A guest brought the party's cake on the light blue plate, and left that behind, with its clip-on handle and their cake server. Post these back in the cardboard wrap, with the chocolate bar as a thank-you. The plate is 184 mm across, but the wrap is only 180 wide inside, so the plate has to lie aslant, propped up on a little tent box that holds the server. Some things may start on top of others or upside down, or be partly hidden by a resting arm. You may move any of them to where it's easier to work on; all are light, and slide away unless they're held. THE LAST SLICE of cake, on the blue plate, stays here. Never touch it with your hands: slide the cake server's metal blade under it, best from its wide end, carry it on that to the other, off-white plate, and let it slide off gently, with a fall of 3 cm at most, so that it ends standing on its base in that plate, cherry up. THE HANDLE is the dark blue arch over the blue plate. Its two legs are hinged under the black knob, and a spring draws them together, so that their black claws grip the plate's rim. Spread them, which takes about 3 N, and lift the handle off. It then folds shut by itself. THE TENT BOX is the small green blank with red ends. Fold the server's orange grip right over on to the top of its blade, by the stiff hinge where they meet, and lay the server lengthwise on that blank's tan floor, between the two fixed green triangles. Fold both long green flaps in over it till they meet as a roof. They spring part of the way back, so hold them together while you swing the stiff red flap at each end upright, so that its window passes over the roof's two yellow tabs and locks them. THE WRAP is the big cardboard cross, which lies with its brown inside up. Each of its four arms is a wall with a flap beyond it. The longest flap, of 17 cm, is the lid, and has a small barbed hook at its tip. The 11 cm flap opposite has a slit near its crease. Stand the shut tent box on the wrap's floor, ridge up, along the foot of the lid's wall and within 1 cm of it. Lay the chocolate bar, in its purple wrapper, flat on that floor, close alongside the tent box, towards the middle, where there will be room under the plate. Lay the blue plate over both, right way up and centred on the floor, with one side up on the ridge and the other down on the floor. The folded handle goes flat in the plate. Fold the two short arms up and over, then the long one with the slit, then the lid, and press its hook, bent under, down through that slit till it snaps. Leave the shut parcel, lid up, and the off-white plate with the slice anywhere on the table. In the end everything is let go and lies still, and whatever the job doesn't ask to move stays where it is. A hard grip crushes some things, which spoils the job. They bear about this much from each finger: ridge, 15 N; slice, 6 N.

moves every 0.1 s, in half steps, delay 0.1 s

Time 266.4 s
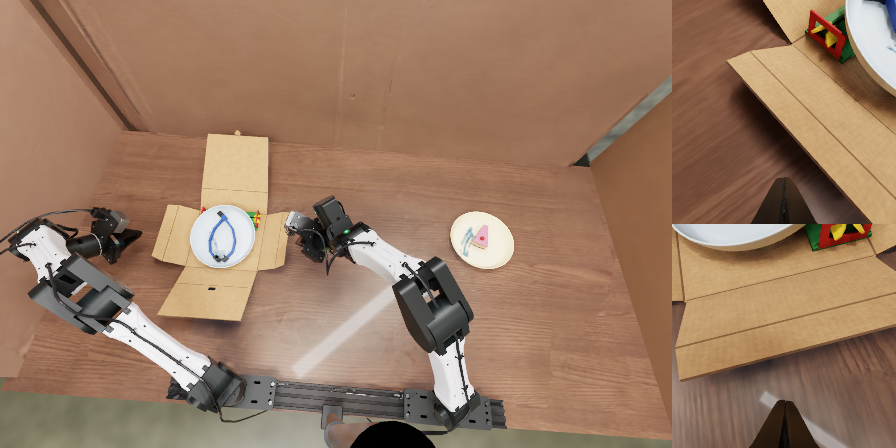C564 R477717342435573522532500595000 L372713348553562557572502431000

R498496502 L500522504507498487500
L502522502507498487500
L502522502507498487500
L502520502507498487500
L504520502507498487500
L504520502507498487500
L504520502507498487500
L502518502507498487500
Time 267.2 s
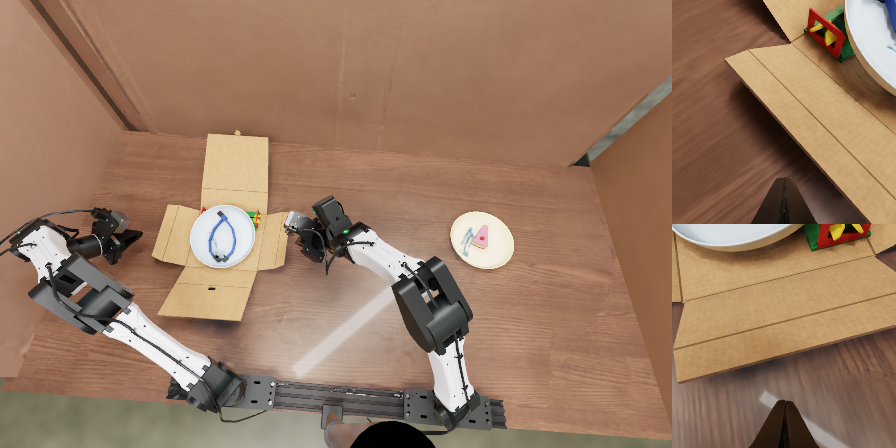C564 R477717343436573522532500595000 L372714348554562557572502431000

L502516502507498487500
L502516502507498487500
L500516504507498487500
L500518504507498487500
L500518504507498489500
L500518504507498489500
L500516504507498487500
L502516502507498487500
R498504500 L500522504507498489500
R498510500 L500528504507498489500
R496528498 L504544502507498487500
R496546496 L506560499505498485500
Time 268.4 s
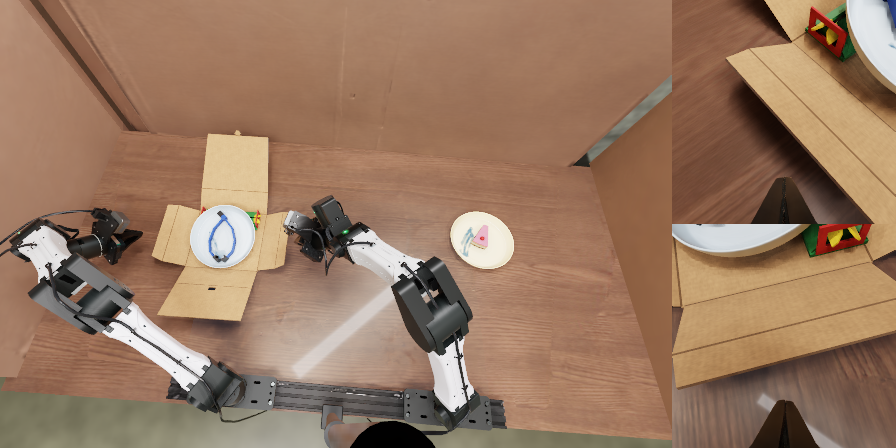C564 R476716343435572523532499595000 L371715348553562558572502431000

R499566492 L510572499505498485500
R501578486493500495500 L510578499505498485500
R506572483493500495500 L512568497504498483500
R510566479491500493500 L512554497502498484500
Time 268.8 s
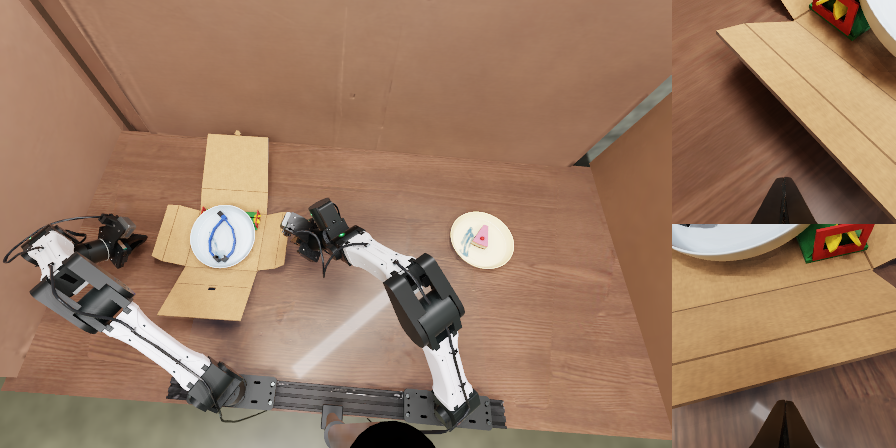C564 R473721345433570525532497595000 L372722348553562558572503431000

R504552479489500493500 L522538498505498485500
R494540483491502493500 L530528499505498485500
R482528486491502495500 L540514498505498485500
R475516491494500497500 L537492504507498489500
